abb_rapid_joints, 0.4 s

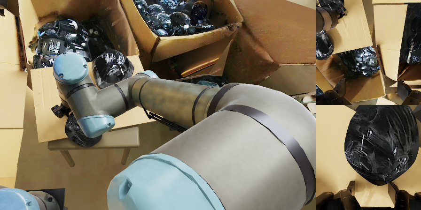R joints 119 -82 131 -150 -89 -7, 335 122 247, 14 10 -99, -60 80 0, 60. L joints 72 -126 112 -104 -83 -14, 377 267 621, 47 -2 -88, 3 100 -1, 87. Camera -26 11 1000, 44 -21 -87, -8 -98 20
T_ROB_R: MoveAbsJ [118.9,-81.9,131.3,-149.7,-89.2,-7.4], vmax, fine, tool0;
T_ROB_R: g_MoveTo 59.8;
T_ROB_L: MoveAbsJ [71.6,-126.0,111.6,-103.5,-83.2,-14.5], vmax, fine, tool0;
T_ROB_L: g_MoveTo 87.1;

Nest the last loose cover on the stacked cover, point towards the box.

T_ROB_R: MoveAbsJ [117.1,-83.2,132.6,-149.7,-90.0,-2.8], vmax, fine, tool0;
T_ROB_R: g_MoveTo 60.1;
